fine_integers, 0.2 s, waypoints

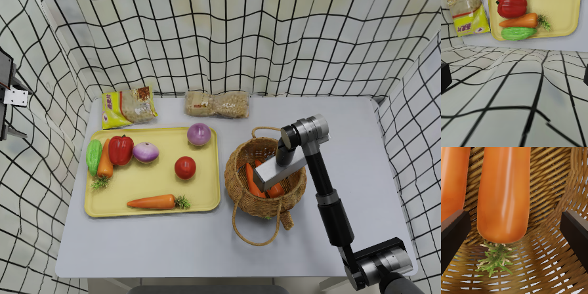R 470 -177 79, 8 -7 -99, 52 -85 10, 56. L 460 382 445, 30 -2 -95, -95 0 -30, 82. Camera 79 -8 981, 49 0 -87, 0 -100 0
46996,-17741,7924,29331,8295,849,5640,45978,38165,44475,-20571,20683,-3358,8200

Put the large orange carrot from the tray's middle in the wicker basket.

47082,-17609,8364,29473,8221,627,5699,45969,38182,44474,-20566,20687,-3348,8200
